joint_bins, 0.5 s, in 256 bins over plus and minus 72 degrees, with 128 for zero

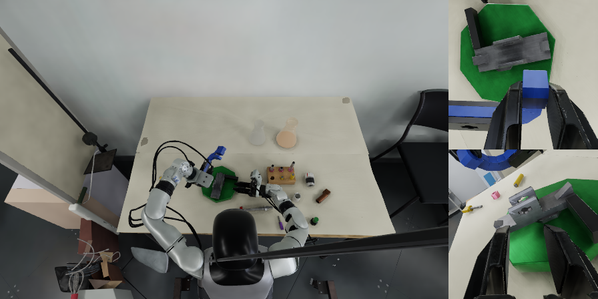R joints -50 -39 48 36 68 9 59, 331 -20 61, 24 97 -10, 84 -26 -47, 28. L joints -108 64 -105 20 -42 -15 -65, 322 114 129, -1 -39 -92, -87 46 -19, 18. Camera -96 17 1053, 53 1 -85, -3 -100 -3

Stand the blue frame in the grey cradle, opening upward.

128 128 128 128 128 128 128 87 146 123 137 148 97 121 110 0
